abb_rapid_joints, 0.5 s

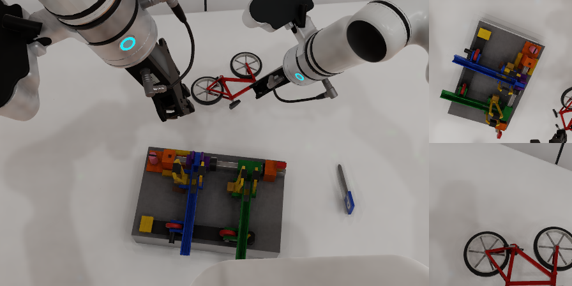R joints 58 99 -122 -53 59 54 6, 498 -85 85, 36 26 -89, 51 -86 -4, 5. L joints -76 -85 -78 -83 -80 102 -342, 361 44 290, 9 -28 -95, 99 16 5, 14. Camera 87 33 753, 42 -4 -91, -10 -100 0
T_ROB_R: MoveAbsJ [57.6,99.4,-121.5,-53.2,59.1,54.2,6.0], vmax, fine, tool0;
T_ROB_R: g_MoveTo 4.9;
T_ROB_L: MoveAbsJ [-75.6,-85.0,-77.8,-82.5,-80.0,102.4,-341.7], vmax, fine, tool0;
T_ROB_L: g_MoveTo 13.7;

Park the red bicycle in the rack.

T_ROB_R: MoveAbsJ [58.1,97.8,-116.5,-59.0,61.2,63.5,26.4], vmax, fine, tool0;
T_ROB_R: g_MoveTo 0.0;
T_ROB_L: g_MoveTo 13.5;
